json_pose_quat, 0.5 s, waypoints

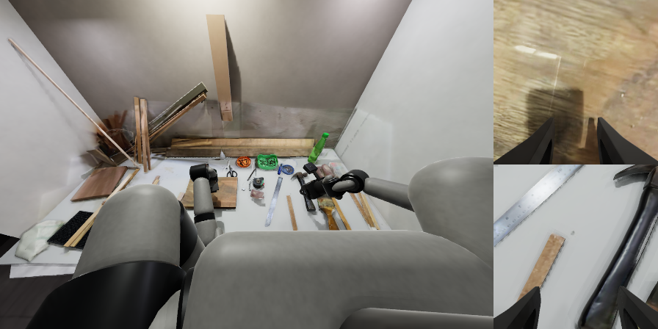R 432 -220 125, 46 21 -86, 43 -90 0, 56. L 472 255 66, 32 10 -94, 25 -97 -1, 31. Base. Camera 63 61 677, 70 0 -72, 0 -100 0
{"right": {"position": [0.432, -0.220, 0.125], "rotation": [0.057, -0.942, -0.211, -0.256], "gripper": 0.056}, "left": {"position": [0.472, 0.255, 0.066], "rotation": [0.029, -0.977, -0.123, -0.169], "gripper": 0.031}, "base": [0.000, 0.000, 0.000]}

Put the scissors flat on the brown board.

{"right": {"gripper": 0.057}, "left": {"position": [0.472, 0.256, 0.066]}, "base": [0.009, -0.023, 0.000]}
